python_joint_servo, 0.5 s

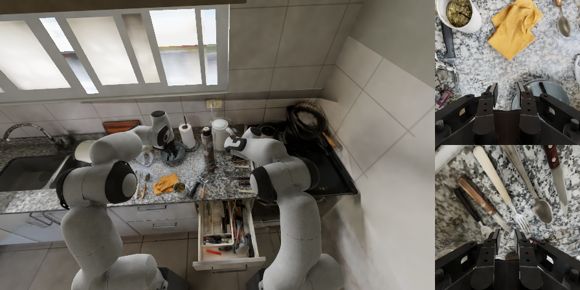R joints 13 36 -1 -102 32 148 61, 682 -128 289, 16 32 -93, -87 50 2, 22. L joints 10 22 -15 -105 7 126 147, 637 266 389, 0 0 -100, 34 94 0, 29. Camera -67 -49 1268, 67 3 -75, 1 -100 -3
right.servo_j([0.224, 0.626, -0.014, -1.788, 0.562, 2.576, 1.064])
right.gripper.move(0.022)
left.servo_j([0.167, 0.391, -0.253, -1.832, 0.119, 2.207, 2.570])
left.gripper.move(0.029)

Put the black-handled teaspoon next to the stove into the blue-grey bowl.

right.servo_j([0.023, 0.790, 0.073, -1.533, 0.587, 2.379, 0.698])
